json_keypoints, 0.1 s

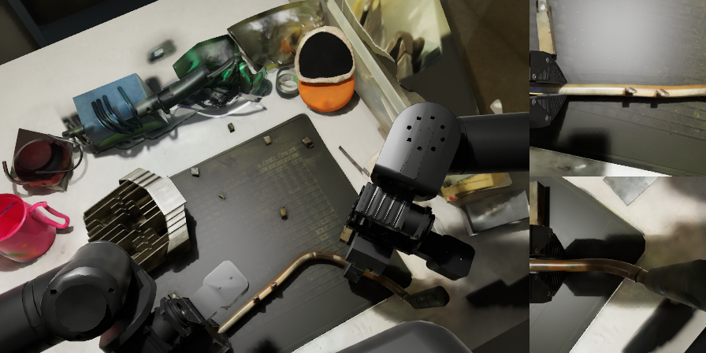R 234 -203 32, -1 0 -100, -65 76 1, 12. L 217 76 36, 3 -13 -99, -95 -32 1, 12. Camera 141 14 775, 39 -16 -90, -38 -93 0
{"right": {"points": [234.6, -202.5, 152.0, 244.2, -214.8, 31.9, 223.0, -190.3, 32.1]}, "left": {"points": [213.4, 91.3, 154.9, 202.4, 70.6, 36.2, 232.4, 80.6, 35.9]}}

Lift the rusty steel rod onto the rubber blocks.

{"right": {"points": [257.2, -204.4, 172.7, 262.9, -211.9, 52.6, 249.5, -197.0, 52.7]}, "left": {"points": [229.7, 88.7, 175.5, 224.7, 69.6, 56.7, 243.6, 76.2, 56.5]}}
